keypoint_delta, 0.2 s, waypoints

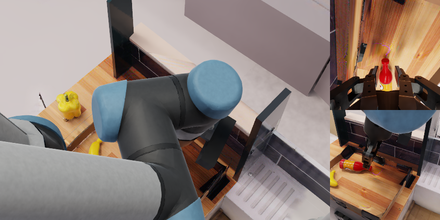R -12 797 348, -28 95 14, -45 -1 -89, 30. Camera 852, 0 89 46, 100 0 0

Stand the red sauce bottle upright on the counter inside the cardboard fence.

R506503499491498500495498508
